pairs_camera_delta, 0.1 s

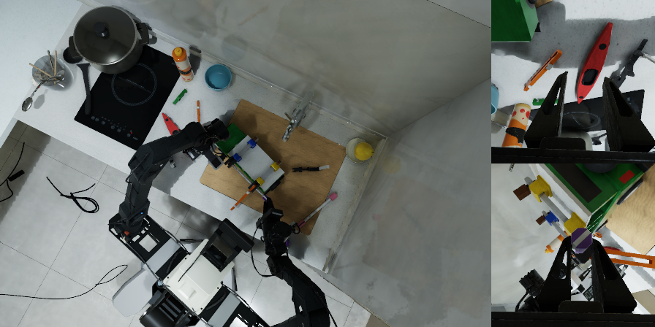R 78 139 1288, -7 -76 65, -49 59 64, 17. L -173 -62 1347, -15 3 99, -74 66 -14, 32. Camera 1458, 1 -16 -99

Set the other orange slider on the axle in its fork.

R: position x=+0 y=+0 z=+0 grip=-17 | L: position x=-9 y=-15 z=+13 rotation rx=+4.4 ry=+0.2 rz=+7.6 grip=-1
